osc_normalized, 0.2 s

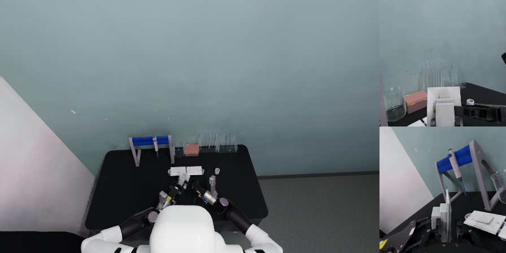R 445 16 168, 58 81 8, 74 -49 -46, 26. L 430 63 160, 83 -56 0, -56 -83 0, 34. Camera -57 -2 1265, 67 1 -75, 1 -100 0

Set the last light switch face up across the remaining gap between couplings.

[0.001, -0.001, -0.003, -0.008, 0.001, 0.001, 1.00, 0.000, 0.000, 0.000, 0.000, 0.000, 0.000, 1.00]
